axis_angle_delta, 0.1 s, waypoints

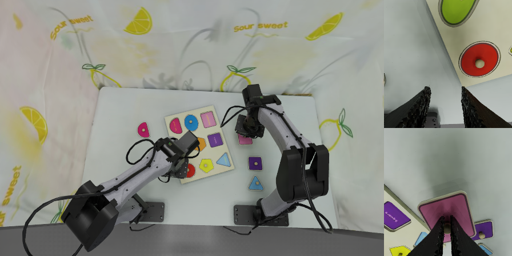R 301 -175 65, -2 -1 -100, -27 -96 2, 10. L 143 99 61, -4 0 -100, -9 -100 0, 41. Camera -5 42 910, 36 -1 -93, 3 -100 2

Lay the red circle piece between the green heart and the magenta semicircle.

right position: -2.3 -4.5 0.7; rotation: 0.17 -0.59 -0.79 3.7; gripper: 0.0
left position: 1.5 -4.7 0.8; rotation: -0.08 -0.71 -0.70 3.5; gripper: 4.1
